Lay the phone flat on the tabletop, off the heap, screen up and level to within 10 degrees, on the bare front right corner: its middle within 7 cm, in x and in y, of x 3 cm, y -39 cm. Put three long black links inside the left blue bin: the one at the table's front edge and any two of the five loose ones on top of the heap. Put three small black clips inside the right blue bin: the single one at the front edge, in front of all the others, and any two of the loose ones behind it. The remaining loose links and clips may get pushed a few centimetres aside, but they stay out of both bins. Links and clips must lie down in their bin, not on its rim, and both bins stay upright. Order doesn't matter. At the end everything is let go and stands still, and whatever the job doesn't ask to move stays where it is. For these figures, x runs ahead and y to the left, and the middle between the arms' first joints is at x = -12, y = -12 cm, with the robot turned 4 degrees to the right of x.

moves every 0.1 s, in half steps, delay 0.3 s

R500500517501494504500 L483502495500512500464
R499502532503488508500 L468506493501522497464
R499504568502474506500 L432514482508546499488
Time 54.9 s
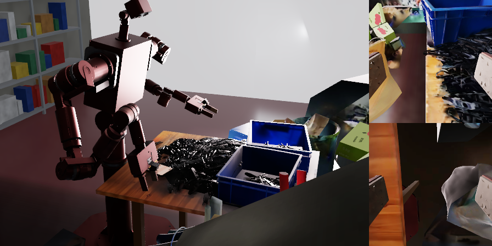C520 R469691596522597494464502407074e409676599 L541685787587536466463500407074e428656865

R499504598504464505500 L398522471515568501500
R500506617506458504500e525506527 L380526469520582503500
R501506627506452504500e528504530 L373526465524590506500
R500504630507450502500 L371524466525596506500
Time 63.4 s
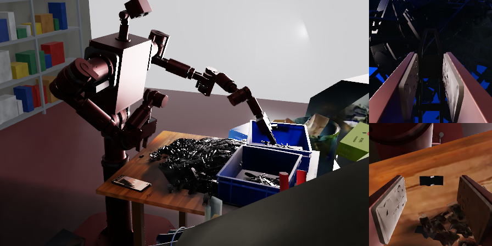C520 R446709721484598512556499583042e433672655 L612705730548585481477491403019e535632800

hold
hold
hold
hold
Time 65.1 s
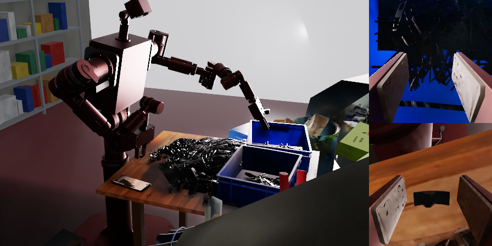C520 R445719722488599509556499583042e425676657 L600683733548586481477491403035e538626812

R500490500500500500473 L465498510
R502470499500500500473 L484500504
R505450496e501492521
R507452495e501492521
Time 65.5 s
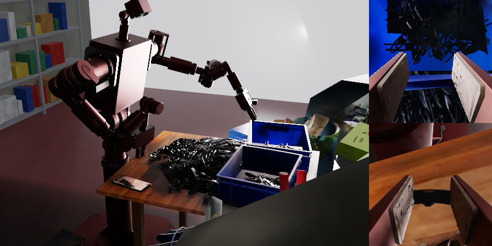C520 R445719722488599508556500583028e423676658 L587675736548585481477491403035e537627819

R509462495
R506480498
R500496500
hold
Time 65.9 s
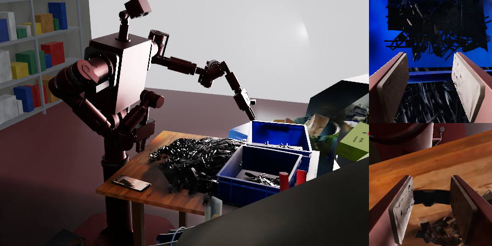C520 R446710721488599508556500583028e425674660 L585675737548585481476492403035e537627819

hold
R515496488503508501490
R528490477503516501490
R556484450504532499490 L482502498502510499500
R582476428508548497490 L464506496504522499500
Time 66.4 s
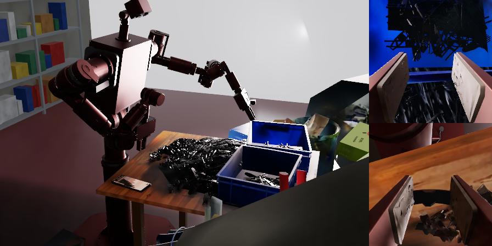C520 R447708721488599509557499582028e426674660 L585675737548585481476492403035e537627819

R597474414510560498490 L432512493509542495500
R602472412512568498490e526502435 L406516491512560491500
R605472407512576498490e524502436 L395518491514568491500
R603472408512578498490 L395518491514570491500
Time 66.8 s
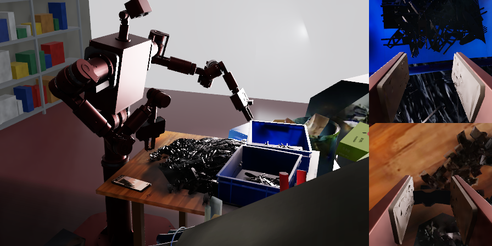C520 R460704709493598517578495562028e428675654 L580676736547585477464494407035e536628822

R605472407514586497490 L392518490514572491500e484524527
R605470407514590497490 L393518492514572491500e483526519
R603472408514592497490 L390520491514572491500
R603472408516594496490e517492481 L395520491514572491500
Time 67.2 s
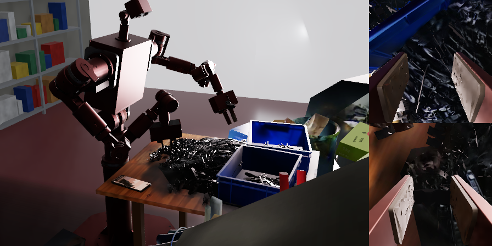C520 R483697690508596527599490507028e432675643 L557679734537585464422507438035e534630830

R602474406516594496490e525488480 L394518489514568491500
R601474404514592497490 L397516490514564491500e454600461
R600474407512588498490 L414530493511550496500
R600472407514586497490 L434544494508534499500
